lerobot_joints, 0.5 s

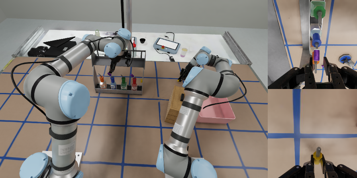R joints 67 -38 55 -90 -71 59, 751 -450 34, -17 42 -89, -98 -13 12, 18. L joints -109 -120 -68 -88 110 69, 627 120 238, 0 35 -94, -100 -1 0, 28. Camera -110 -63 949, 63 1 -78, 4 -100 1
{"right_j1.pos": 67.5, "right_j2.pos": -37.5, "right_j3.pos": 55.3, "right_j4.pos": -90.3, "right_j5.pos": -71.4, "right_j6.pos": 58.7, "right_grip.pos": 20, "left_j1.pos": -108.8, "left_j2.pos": -119.9, "left_j3.pos": -67.7, "left_j4.pos": -87.8, "left_j5.pos": 109.9, "left_j6.pos": 69.2, "left_grip.pos": 31}

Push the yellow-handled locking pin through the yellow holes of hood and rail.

{"right_j1.pos": 64.2, "right_j2.pos": -27.8, "right_j3.pos": 42.0, "right_j4.pos": -72.1, "right_j5.pos": -59.1, "right_j6.pos": 38.1, "right_grip.pos": 0, "left_j1.pos": -108.8, "left_j2.pos": -119.9, "left_j3.pos": -67.8, "left_j4.pos": -87.8, "left_j5.pos": 109.9, "left_j6.pos": 69.2, "left_grip.pos": 32}
